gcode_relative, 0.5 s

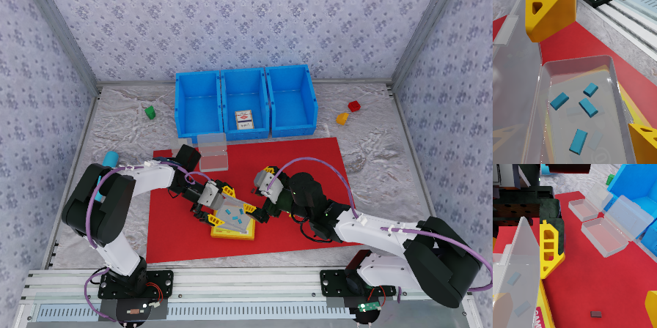R 224 -27 129, 49 78 -40, 87 -45 18, 93. L 192 57 69, -31 -82 -48, -89 43 -15, 69. Camera -169 -5 950, 50 0 -86, -1 -100 -1

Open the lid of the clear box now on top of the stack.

T1 G91 G1 X2.6 Y-2.3 Z-0.1 A-0.2 B-0.1 C-0.8 S93.6
T2 G91 G1 X-0.3 Y0.2 Z0.9 A-0.5 B0.0 C0.0 S66.4
